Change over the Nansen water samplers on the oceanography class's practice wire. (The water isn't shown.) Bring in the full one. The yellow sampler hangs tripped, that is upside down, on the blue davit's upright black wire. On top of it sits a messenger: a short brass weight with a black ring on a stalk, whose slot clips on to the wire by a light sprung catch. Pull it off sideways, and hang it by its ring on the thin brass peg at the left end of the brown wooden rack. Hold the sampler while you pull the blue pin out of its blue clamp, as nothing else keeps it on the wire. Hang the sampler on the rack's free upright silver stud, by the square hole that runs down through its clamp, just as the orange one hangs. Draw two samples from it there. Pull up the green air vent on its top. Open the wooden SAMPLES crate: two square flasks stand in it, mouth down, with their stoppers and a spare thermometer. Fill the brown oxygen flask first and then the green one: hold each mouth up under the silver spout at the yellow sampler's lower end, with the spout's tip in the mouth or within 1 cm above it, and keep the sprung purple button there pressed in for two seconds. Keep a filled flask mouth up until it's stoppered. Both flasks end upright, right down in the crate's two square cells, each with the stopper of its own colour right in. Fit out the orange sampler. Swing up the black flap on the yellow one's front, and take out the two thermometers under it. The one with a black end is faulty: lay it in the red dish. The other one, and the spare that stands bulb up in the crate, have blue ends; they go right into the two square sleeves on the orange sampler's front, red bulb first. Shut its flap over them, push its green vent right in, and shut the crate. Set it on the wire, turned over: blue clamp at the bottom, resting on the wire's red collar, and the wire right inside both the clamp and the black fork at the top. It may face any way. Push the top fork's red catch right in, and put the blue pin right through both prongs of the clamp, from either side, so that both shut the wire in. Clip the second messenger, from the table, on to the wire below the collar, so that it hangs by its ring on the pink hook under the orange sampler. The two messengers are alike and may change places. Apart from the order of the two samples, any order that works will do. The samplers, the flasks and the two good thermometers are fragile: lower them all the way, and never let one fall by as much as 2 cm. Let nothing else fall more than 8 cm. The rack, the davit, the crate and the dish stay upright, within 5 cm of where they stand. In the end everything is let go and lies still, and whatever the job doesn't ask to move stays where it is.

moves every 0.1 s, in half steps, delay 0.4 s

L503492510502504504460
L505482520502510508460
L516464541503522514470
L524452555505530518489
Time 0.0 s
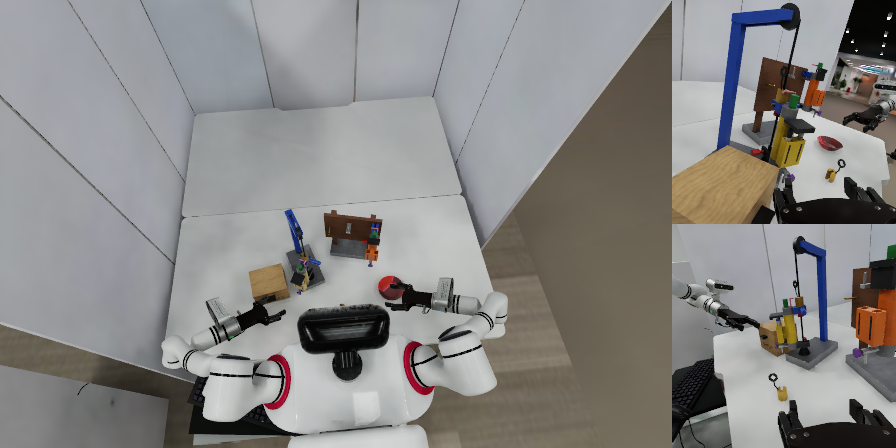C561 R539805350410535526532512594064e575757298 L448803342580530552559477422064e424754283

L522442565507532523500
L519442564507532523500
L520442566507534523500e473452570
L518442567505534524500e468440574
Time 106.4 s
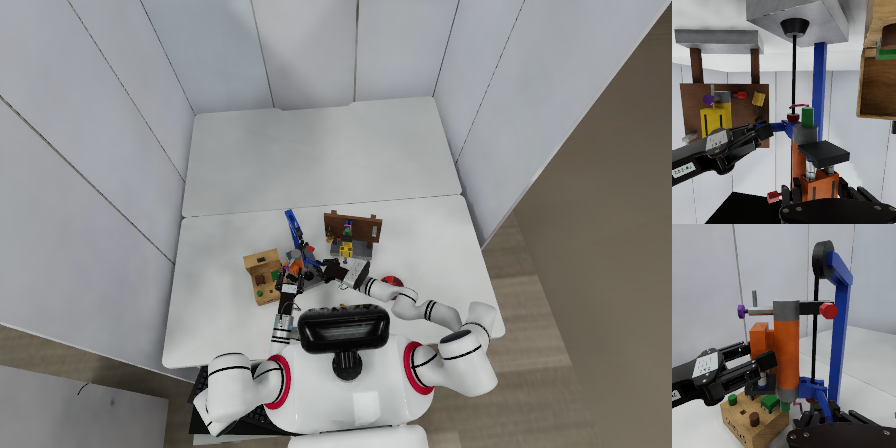C561 R477792374418529549551502586013e588748307 L461778364514481597401501515045e423754259

hold
hold
R506490499
R511480495
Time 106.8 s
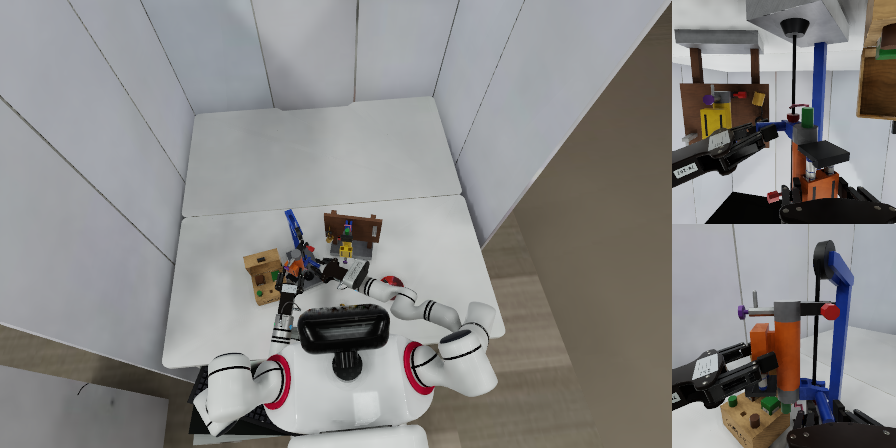C561 R476792374418529549552502586024e588748307 L461778364514481597401501515045e423754259

R516460492
R520444490
R513418495499500498482
R508406498499500498482
R496420502499500498490
R490444503
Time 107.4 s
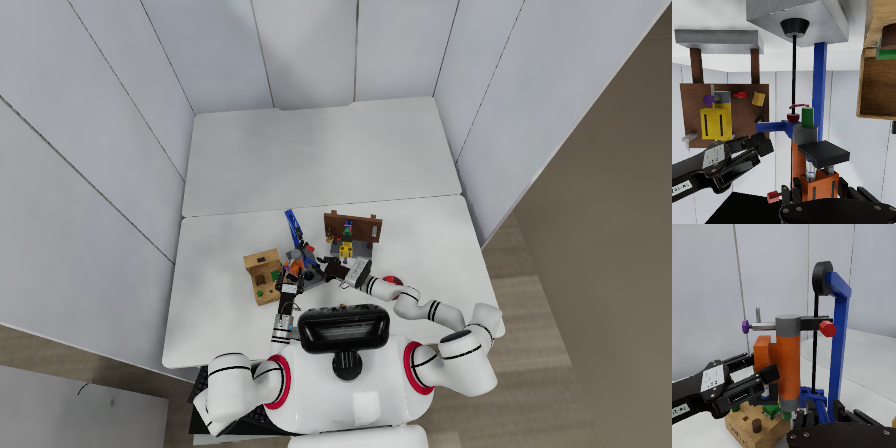C561 R478783373417528549551502586024e591747306 L461778364514481597401501515045e423754259

R487474505
R484490504e483510502
R489504505e484512499
R490500503
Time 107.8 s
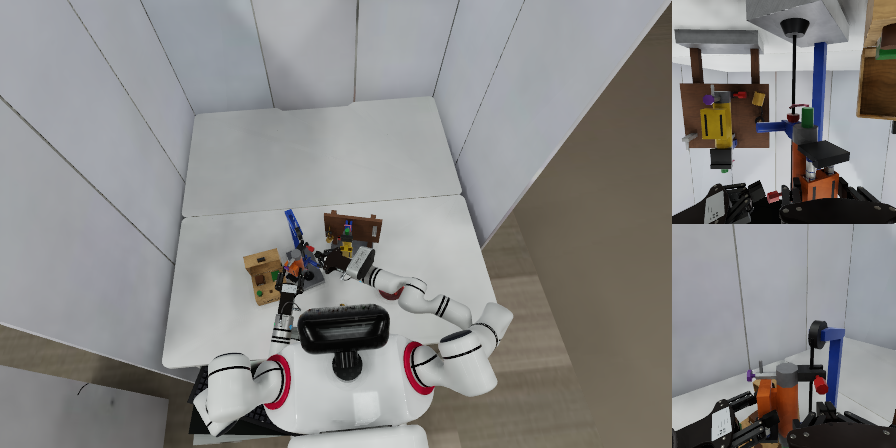C561 R478766374418529549552502586002e593746306 L461778364514481597401501515045e423754259

R490502503
R488500504
R490500503
R495498503
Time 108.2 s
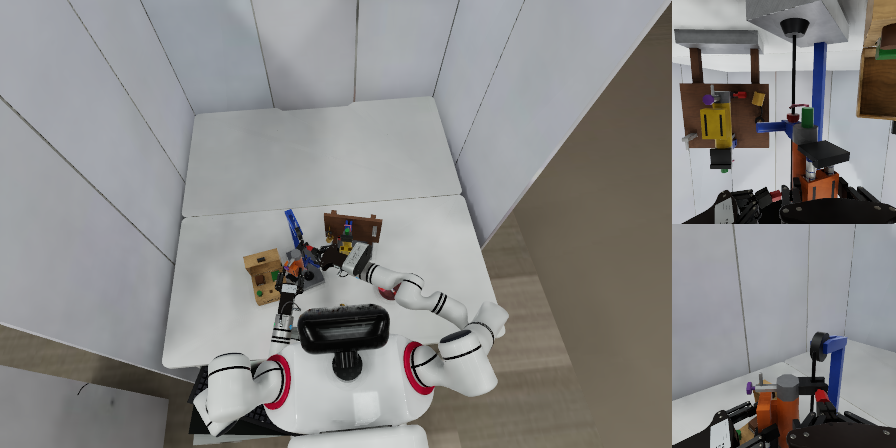C561 R476766375418529549551502586002e591746307 L460778364514481597401501515045e423754259

hold
hold
hold
R510500493 L500500500500500500518
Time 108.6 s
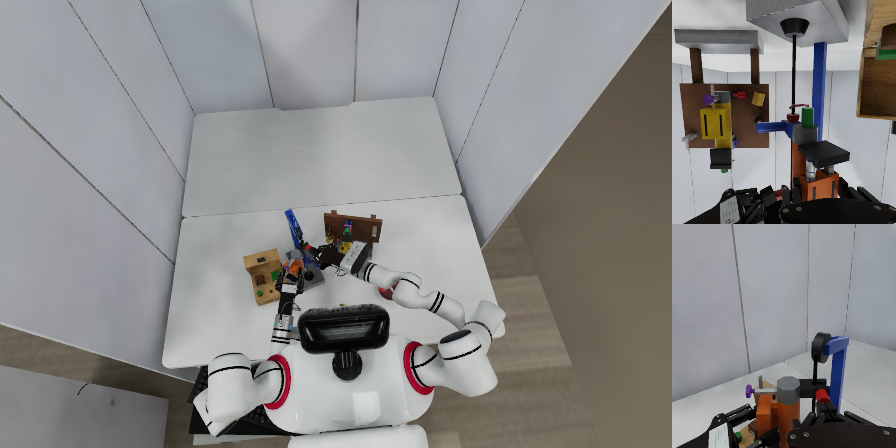C561 R475766375418529549551502586002e590747308 L460778364514481597401501515045e423754259

R521500485 L500500500500500500518
R538520474499498498536 L498500492500500500514
R549538468498496496536 L496500484
R541536479498498496525 L496502484
